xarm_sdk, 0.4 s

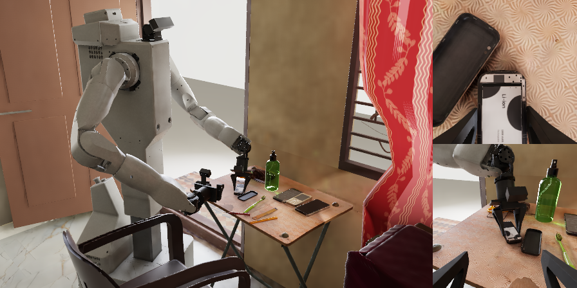R 468 -171 123, 12 99 -3, 99 -12 1, 69. L 512 43 14, 7 -50 -87, -99 -13 -1, 45. Camera 1027 -1642 889, -33 88 -34, 94 35 0
right.set_servo_cartesian([467.5, -170.8, 123.2, 167.1, -88.1, 95.8])
right.set_gripper_position(656)
left.set_servo_cartesian([512.5, 42.7, 13.6, -179.6, -30.0, -83.0])
left.set_gripper_position(427)

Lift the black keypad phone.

right.set_servo_cartesian([469.0, -154.6, 130.2, 13.9, -87.9, 249.0])
right.set_gripper_position(583)
left.set_servo_cartesian([507.7, 39.7, 49.8, -181.2, -37.2, -83.1])
left.set_gripper_position(326)
